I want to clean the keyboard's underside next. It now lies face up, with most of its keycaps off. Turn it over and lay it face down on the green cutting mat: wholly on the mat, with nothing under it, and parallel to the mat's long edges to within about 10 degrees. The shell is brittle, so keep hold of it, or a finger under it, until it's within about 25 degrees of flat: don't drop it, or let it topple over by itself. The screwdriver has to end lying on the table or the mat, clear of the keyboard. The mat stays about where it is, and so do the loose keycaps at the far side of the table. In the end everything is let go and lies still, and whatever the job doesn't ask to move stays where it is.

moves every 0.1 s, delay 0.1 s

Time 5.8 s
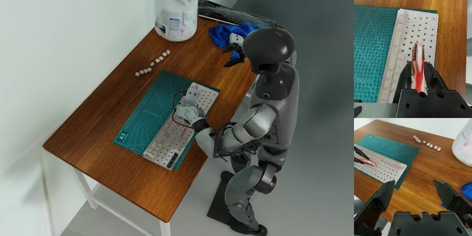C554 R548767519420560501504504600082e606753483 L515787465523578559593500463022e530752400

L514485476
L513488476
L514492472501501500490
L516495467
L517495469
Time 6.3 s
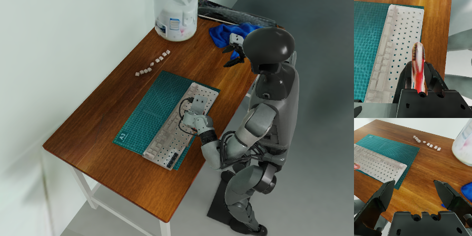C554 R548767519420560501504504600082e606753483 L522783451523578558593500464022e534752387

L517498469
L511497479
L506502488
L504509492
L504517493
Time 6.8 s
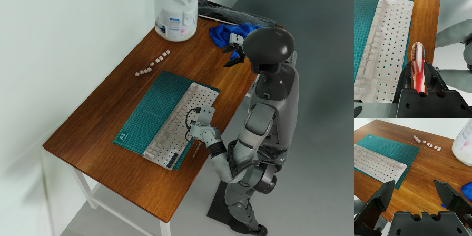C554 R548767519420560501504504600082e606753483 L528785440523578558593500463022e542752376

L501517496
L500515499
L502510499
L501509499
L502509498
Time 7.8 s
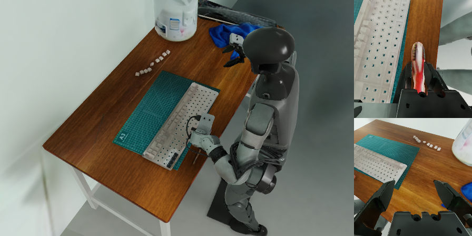C554 R548767519420560501504504600082e606753483 L528794439523577559593501463022e545753376

L502505498
L502505496
L502505496498499498490
L502505496498499498490
L502505496498499498490
L502505496498499498490
L502505496497499498490
L502505496497499498490
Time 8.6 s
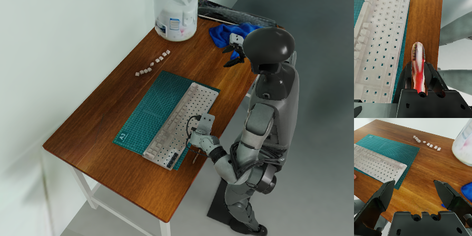C554 R548767519420560501504504600082e606753483 L528794440523576560592502461022e545753376

L502506495497499497524
L502507494497498497524
L502486496499499498521
L502467498499500498507
L501453499500500499508
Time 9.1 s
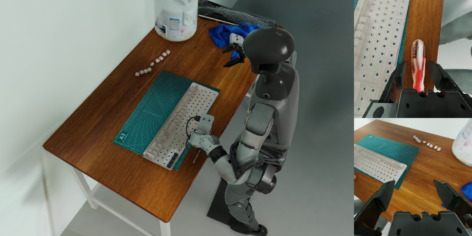C554 R548767519420560501504504600082e606753483 L528793439524578558593499463049e545753376

L501450500500500499506
L503467499
L503485499
L503498498
hold
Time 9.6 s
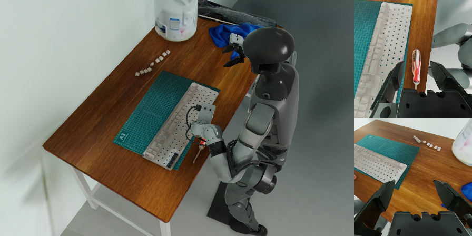C554 R548767519420560501504504600082e606753483 L528778439523578558593500463055e540750376

hold
hold
L479502512493502503500
L457505525486505507500
L444512532480506508506
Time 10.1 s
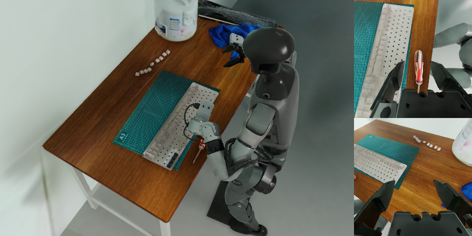C554 R548767519420560501504504600082e606753483 L520776445521581554591503460055e534747383

L444520528476505507506
L442520528476505508506
L439519527476505510500e480462572
L458515512483502507500e490473547
L478511497490499503500
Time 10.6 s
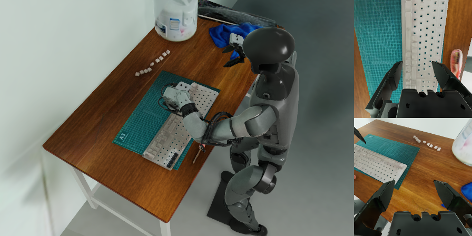C554 R548767519420560501504504600082e606753483 L497781460513596525587501451063e518737408

L494506493497499500500
L498500500
L499498502
L498498501
L498498501
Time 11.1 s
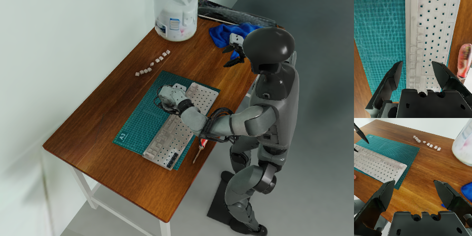C554 R548767519420560501504504600082e606753483 L496783458514596523588499452063e518734412

L498498501
L499498501
hold
hold
hold
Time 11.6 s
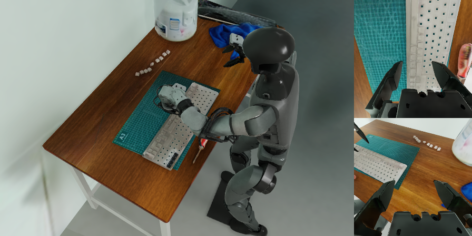C554 R548767519420560501504504600082e606753483 L495783458513596523588499452063e518734412

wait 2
L500509501
L499517501500500501500
L500520500
L501519498499500500495
L501516499499501500495
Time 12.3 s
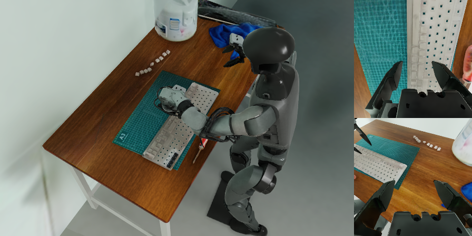C554 R548767519420560501504504600082e606753483 L495787459512596523588501452063e519735413

L501515499
L501514498
L501511497
L501510497
L502510498
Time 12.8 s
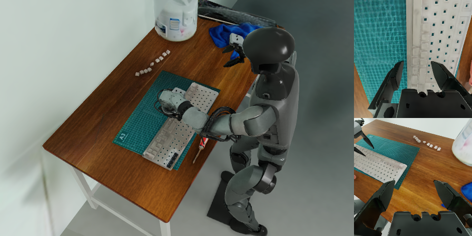C554 R548767519420560501504504600082e606753483 L495791460512596524587501451059e520736415

L503511498
L502511497
L502509497499500500491
L502506498499500500491
L502505498499500500495
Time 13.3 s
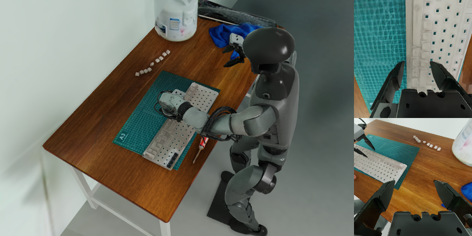C554 R548767519420560501504504600082e606753483 L495793460512596524587501451051e521737416

L502504498
L502504498
L503504498
L502503498499501500460
L501502499499500500460
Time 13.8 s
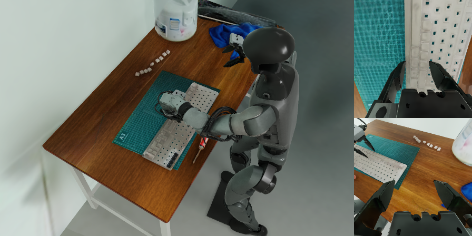C554 R548767519420560501504504600082e606753483 L496794459512596523587500451038e521737415

L499501500500500500462
L499501499499500500462
L499500500500500501462
L499501499
L499501499
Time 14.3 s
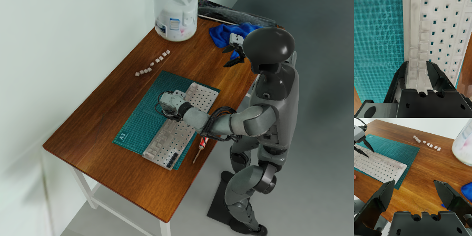C554 R548767519420560501504504600082e606753483 L496794459513597523587500451038e521737416

L500501499
L500501499
R496498494502497500500 L499486500
R492496488504493500500 L499471500
R492495488504493500500 L501469501500500501490
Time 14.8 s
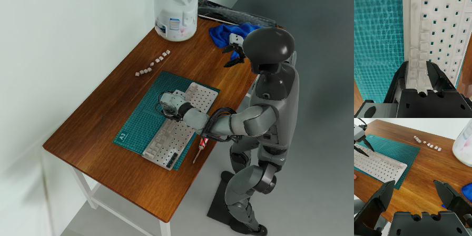C554 R547766518420560500502504600082e606753484 L495793459511597523588501452038e520737414

R491495487505492500500e508495505 L501465505504501505490
R490494485506491500500e509493506 L500463506507501509490
R487493481506489501495 L498464505510500515490
R485492480506489501495 L501468507512500517490
R486492481507489500495 L500471507513499519490
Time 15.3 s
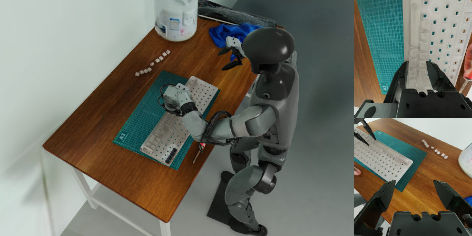C554 R543764512420560494489496599079e608752485 L495781458499596528587515452038e518736406

R486492481508489500500 L499472507513499520490
R487493482508490500500 L499473505513499521490
R487492482508490500500e499494510 L498474504513499522490
R487492483507490501495e498493512 L499475503513499522490
R487492481506489501495 L499477502513500522490
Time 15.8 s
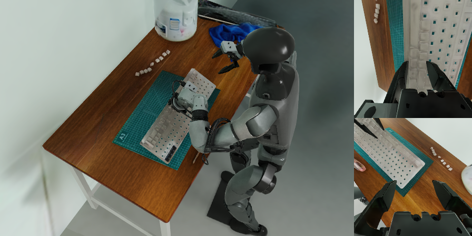C554 R538761504422561488473485595074e607750488 L496773459472586543578547458038e520740398

R486492480506489501495 L499478502513499522490
R486492481507489500500 L499478502513499523490
R487493482507489500500 L500478502513499523490
R488493483507490500500 L500479500512499523490
R488493483507490500500 L500479500512499523490
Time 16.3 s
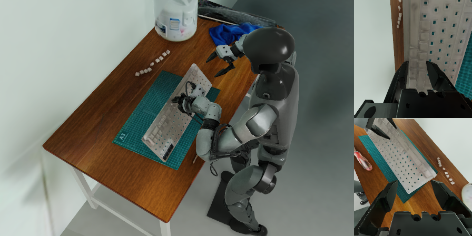C554 R531757495425562479456475586069e603748494 L497767459446563556557576470038e525745392

R487493483507490500500 L500480500513499523490
R487494483507491500494 L501481500513500524490
R488494484507491500494 L501481500513500524490
R488494484507491500494 L502481501512500524490
R488494484508490501500 L502482501512499524490
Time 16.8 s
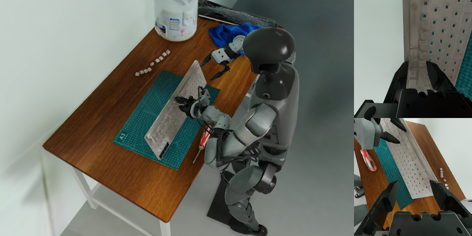C554 R526755487428564474444468576063e596745498 L498763458431536563533593482038e531750388

R487494484508490501500 L503484501512500523490
R487493484507491500500 L503485500512500523490
R487493485507491500500 L503486500512500523490
R488495485507491500500 L503487500513500524490
R488495486507491500494 L503488499512500523490
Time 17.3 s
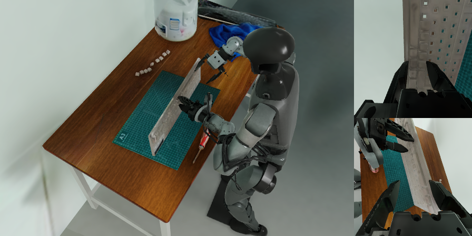C554 R520751478433567468431459560061e586741502 L500760458425499566498600499038e539755386

R487494486507491500494 L502489498512499523490
R487494488507492500495 L502491498511499521490
R489496490506494500500 L501494498509499518490
R491496493505495500500 L500495498508499514490
R493497497503498500500 L499496498505499508490
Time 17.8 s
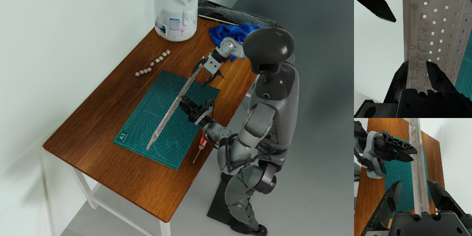C554 R516749471438570465423455546054e578738503 L501757458430468564469594513038e543758388

R493496498503498501500 L500497498505499506490
R493495498503498501500 L500497498505499506490
R492493497503498502500 L499497498505499507490
R492494496503498502500 L500497498504499507490
R492494496502498502500 L500496499504499507490
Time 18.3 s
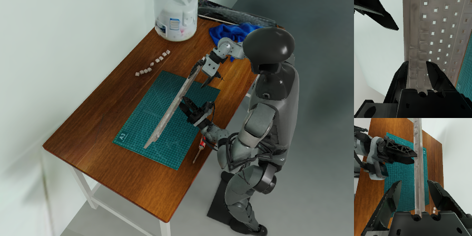C554 R515749469440572465421454541054e575736503 L502757458433459562461590517038e544759390

R492494497502498501500 L500495499505499507490
R493494499 L499496499504499504490
R495495500 L498496499503499502490
R496495501 L498495499
R496495501 L499495500
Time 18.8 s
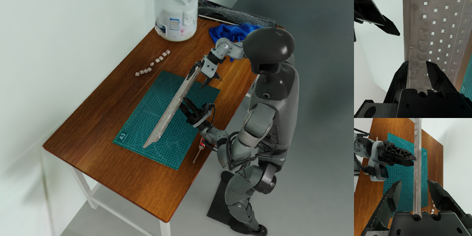C554 R514749468441573464420454538054e573735503 L502758457435453561455587519038e544759392

R496495501 L499495500
R496494501 L499495500
R496495502 L499497500
R497497502
R498498502
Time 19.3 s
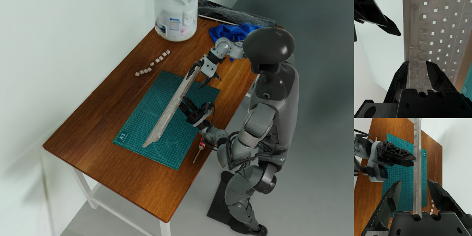C554 R513748468441572465420453538054e572734503 L502757457435452559455587521038e544759392

R499498501
hold
hold
hold
R495506502500500501494
R491513504500500501494
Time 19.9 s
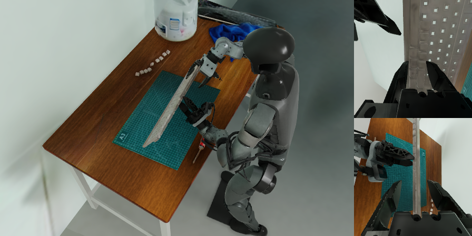C554 R512748468440572465421452538052e572735503 L502756457435452559455587521038e544759392

R489518506500500500493
R490517505
R492515504
R496511501
R497509501
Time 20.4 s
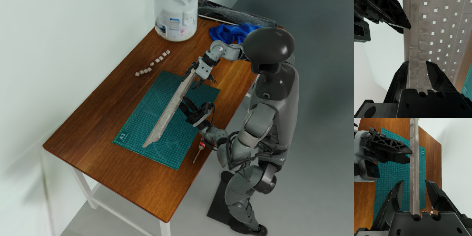C554 R508753470439571465421451538044e573737501 L502757457435452559455587521038e544759392

R497509501
R497510501
R498510501
R498510501
R498510501
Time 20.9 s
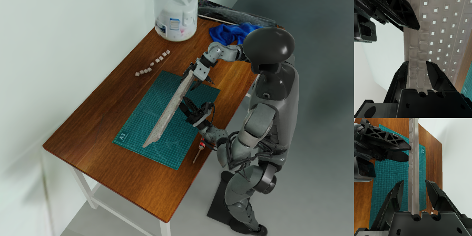C554 R506756471439571465421451538044e573738501 L502757457435452559455587521038e544759392

R499507500500499500460
R500505499500499500460
R501503499500500499472
R500502501500501500483
R500502501500501500483
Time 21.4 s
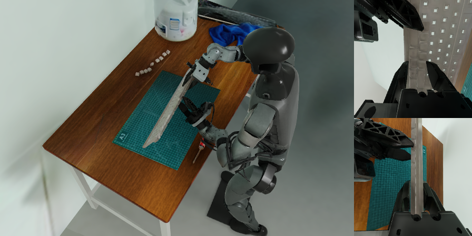C554 R506757471440571464421451537018e574739501 L501756457435452559455587520038e544759392

R500501500500501500483
hold
hold
hold
hold
hold
